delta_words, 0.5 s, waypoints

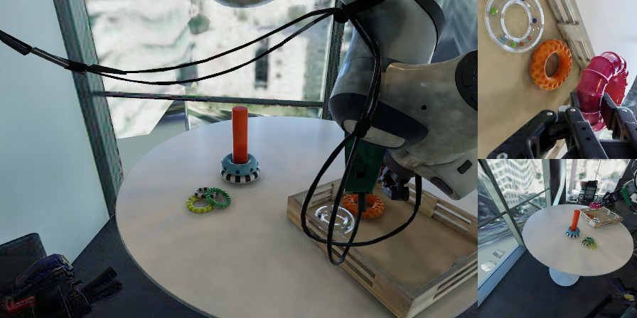R 278 321 535, 12 71 70, 10 -71 70, 28. Camera 458, 0 48 88, 100 0 0

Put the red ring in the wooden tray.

R right 59 down 26 near 34 tipaway 1 cw 10 tipleft 1 close 28
